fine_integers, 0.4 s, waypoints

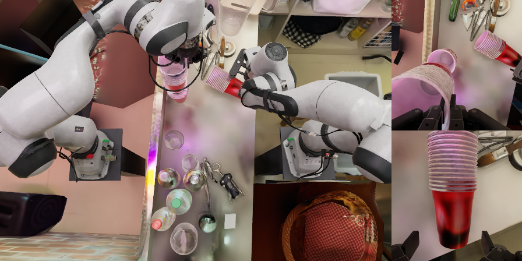R 239 -201 116, 7 12 -99, 88 -47 0, 89. L 203 38 405, -3 3 -100, 3 -100 -4, 9. Camera -196 2 1264, 20 1 -98, -1 -100 -1
23940,-20079,11595,-26270,-15819,-1875,8903,20349,3804,40504,-31064,-458,389,934

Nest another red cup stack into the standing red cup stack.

23906,-20258,11561,-26366,-15732,-1839,8928,22264,3794,40411,-31123,-25,-89,4
